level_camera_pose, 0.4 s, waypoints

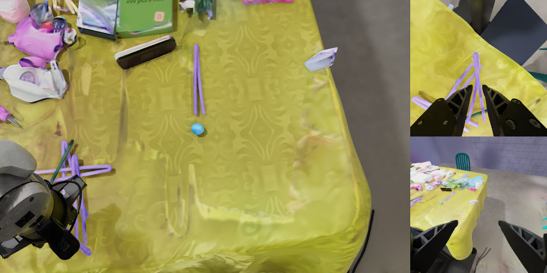R 404 522 197, -38 60 71, 88 0 47, 82. L -231 774 151, 0 100 0, -70 0 -71, 20. Camera 792, 0 93 37, 100 0 0
R601630299462560571588500547082 L442693288500600500430500429020

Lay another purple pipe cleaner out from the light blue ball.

L442693288500600500430500429001
